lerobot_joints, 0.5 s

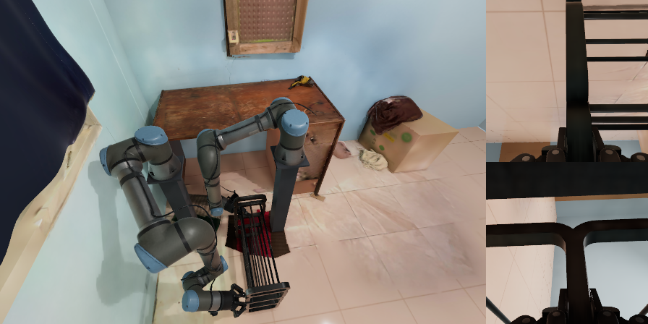R joints 3 -199 -69 -90 131 92, -53 -94 323, -59 -80 -1, -2 0 100, 20. L joints -243 -194 -73 28 137 -230, -515 -23 358, 4 -79 -61, 100 3 2, 23. Camera -734 -11 1555, 69 -6 -72, -12 -99 -3
{"right_j1.pos": 3.2, "right_j2.pos": -198.9, "right_j3.pos": -68.9, "right_j4.pos": -90.0, "right_j5.pos": 131.1, "right_j6.pos": 92.3, "right_grip.pos": 23, "left_j1.pos": -242.7, "left_j2.pos": -193.8, "left_j3.pos": -73.5, "left_j4.pos": 27.9, "left_j5.pos": 136.7, "left_j6.pos": -230.4, "left_grip.pos": 26}

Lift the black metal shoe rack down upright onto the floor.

{"right_j1.pos": 3.3, "right_j2.pos": -199.8, "right_j3.pos": -67.7, "right_j4.pos": -90.5, "right_j5.pos": 131.3, "right_j6.pos": 92.3, "right_grip.pos": 0, "left_j1.pos": -242.6, "left_j2.pos": -194.7, "left_j3.pos": -72.6, "left_j4.pos": 27.6, "left_j5.pos": 136.9, "left_j6.pos": -230.4, "left_grip.pos": 0}
